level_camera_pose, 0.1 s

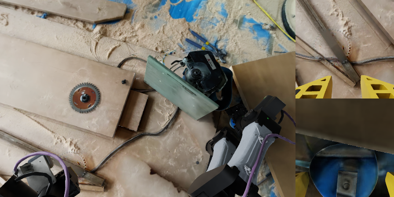R 361 761 110, 18 97 16, 44 7 -89, 84. L -241 564 -70, -23 91 34, 83 0 56, 29. Camera 769, 0 96 27, 100 0 0
R590690277518597516544507411084 L440641232477591534583500556029

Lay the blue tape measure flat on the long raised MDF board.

R590690278518597516544507410085 L440641232477591534583500555028
